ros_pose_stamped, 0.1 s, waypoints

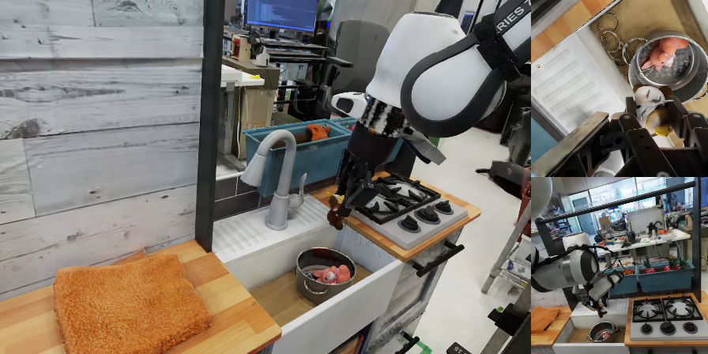R 659 -95 198, 15 5 -99, -84 53 -10, 36. Camera 314 394 519, 69 -57 -44, -58 -80 13
pose: {position: {x: 0.6594, y: -0.0952, z: 0.1984}, orientation: {x: -0.485, y: 0.871, z: -0.015, w: 0.076}}
gripper: {position: 0.0359}

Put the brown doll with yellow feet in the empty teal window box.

pose: {position: {x: 0.6840, y: -0.1341, z: 0.2834}, orientation: {x: -0.403, y: 0.907, z: -0.036, w: 0.120}}
gripper: {position: 0.0000}
